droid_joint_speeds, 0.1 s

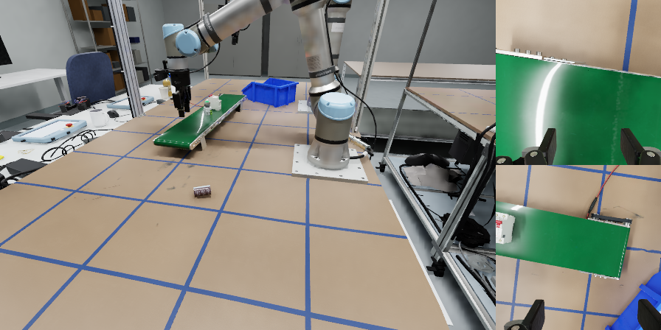R joints 95 -92 87 -92 -92 -2, 495 -203 371, 10 -2 -100, 13 -99 3, 88. L joints -84 -107 -99 -64 91 1, 589 305 139, 0 0 -100, 9 -100 0, 64. Camera 128 1239 458, 17 -85 -49, -98 -20 0

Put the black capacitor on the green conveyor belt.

[0.00, 0.00, 0.00, 0.00, 0.00, 0.00, 0.00, 0.71, 0.11, -0.35, 0.26, 0.00, 0.37, 0.27]
